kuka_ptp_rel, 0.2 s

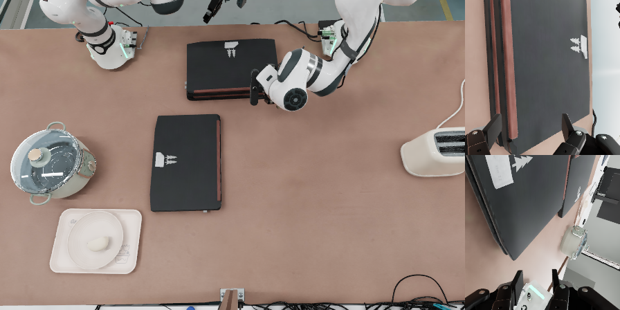R joints 71 73 69 -82 -60 42 78, -85 -91 146, 71 -59 -39, 52 7 85, 40. L joints -19 20 -26 -132 -31 118 65, 199 149 102, -68 -15 -72, -73 2 69, 77. Camera 854 30 1052, -34 -1 -94, 1 100 -2

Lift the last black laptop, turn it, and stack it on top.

R: GRIP(40.0)
L: PTP_REL {A1 0.01, A2 -0.96, A3 -0.03, A4 -0.17, A5 -0.17, A6 -0.46, A7 -0.25}
L: GRIP(76.6)
